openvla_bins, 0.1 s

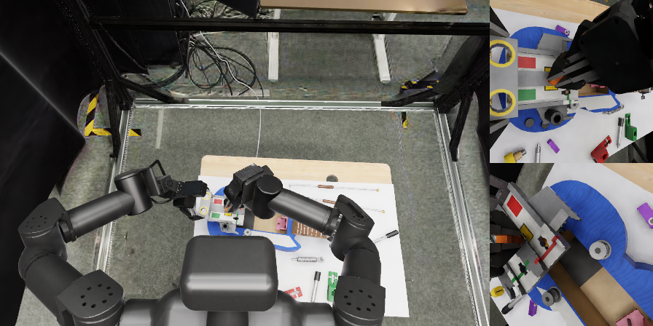R -54 156 1231, -30 55 78, 60 75 -29, 9. L -139 145 1221, 59 37 72, -14 92 -36, 88. Camera 1364, 2 -36 -93

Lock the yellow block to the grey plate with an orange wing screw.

128 129 128 127 140 160 8 128 128 128 128 128 128 112
